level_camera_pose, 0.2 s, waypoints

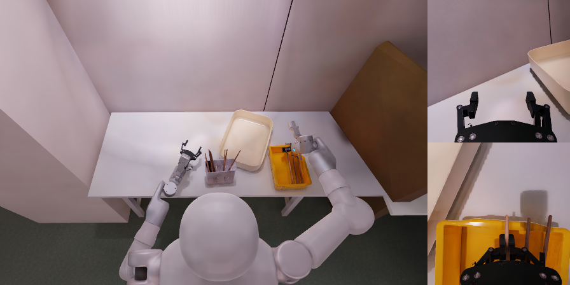R 402 1135 682, -4 89 45, 99 0 10, 4. L -106 1068 666, 39 -8 92, 90 26 -36, 69. Camera 1206, 0 84 54, 100 0 0
R601784420496589545599500510004 L474767416539492592590526464069

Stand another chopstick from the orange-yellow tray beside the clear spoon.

R601782421496589545599500510000
